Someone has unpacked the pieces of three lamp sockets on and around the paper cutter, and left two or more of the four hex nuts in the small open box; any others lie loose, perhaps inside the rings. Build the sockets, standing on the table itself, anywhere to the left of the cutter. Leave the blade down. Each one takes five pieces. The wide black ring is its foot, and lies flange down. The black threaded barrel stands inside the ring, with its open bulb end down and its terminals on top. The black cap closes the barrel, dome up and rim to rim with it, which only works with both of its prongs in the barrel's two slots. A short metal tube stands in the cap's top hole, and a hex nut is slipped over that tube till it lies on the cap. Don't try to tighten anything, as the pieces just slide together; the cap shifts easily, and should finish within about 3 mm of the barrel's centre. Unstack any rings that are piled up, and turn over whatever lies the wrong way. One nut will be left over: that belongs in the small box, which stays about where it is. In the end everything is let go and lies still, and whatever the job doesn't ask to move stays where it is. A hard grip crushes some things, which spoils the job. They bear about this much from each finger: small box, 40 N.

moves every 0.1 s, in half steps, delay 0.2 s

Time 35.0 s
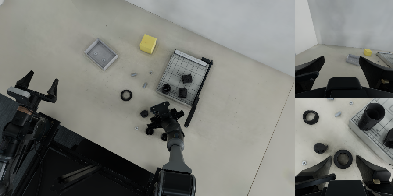C579 R516770286485590541593499537068 L400725319532515594595498468099

hold
hold
R498500500500500500473
R498500500500500500473
R500500500500500500485
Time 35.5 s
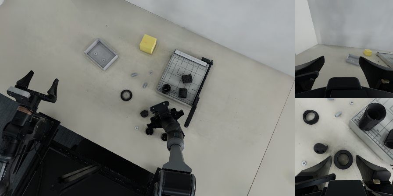C579 R516771286485590541593499537057 L400725319532515594595498468099

R500500500500500500488
R500500500500500500488
R500500500500500500488
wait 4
R495488495497504505490 L524480497505514493460
R490478492494508509490 L548460497512526488460
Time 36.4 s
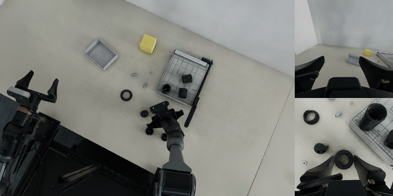C579 R516771286485590541593499538055 L400725319532515594595498468099

R490478492494508509490 L544460498510524488473
R487464496498508511490 L554452494511530486492
R482450501500510512490 L565448490511536484500
R471440506502518520490 L578440481513542481500
